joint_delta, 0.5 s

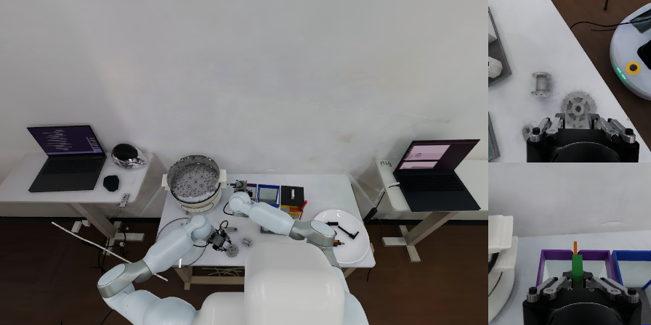R joints 2 85 -48 67 103 -16 72, 689 47 188, 70 -7 -71, -9 -100 1, 14. L joints 23 -38 31 -100 16 7 65, 415 132 74, 8 -36 -93, -83 49 -26, 35. Camera -68 36 1339, 64 1 -77, 1 -100 -1

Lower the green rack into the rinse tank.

R536493525537539472551486 L500500500500500500500501
